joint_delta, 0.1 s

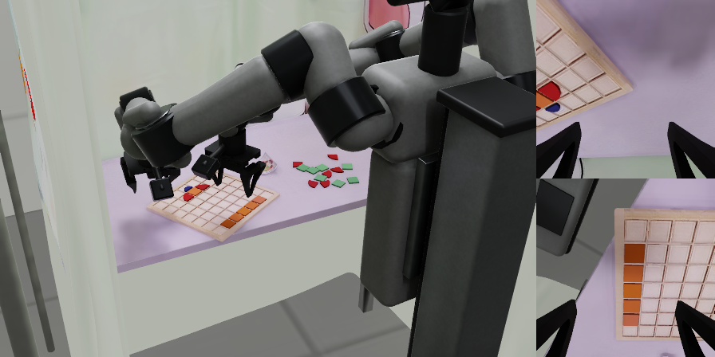R joints -59 -4 -80 -84 -18 53 -73, 388 155 103, 0 0 -100, 89 46 0, 79. L joints -39 51 -39 -86 -101 -56 -17, 513 299 79, 35 -3 -94, 10 100 0, 70. Camera -724 656 867, 76 -40 -52, -46 -89 0

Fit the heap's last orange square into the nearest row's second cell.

done
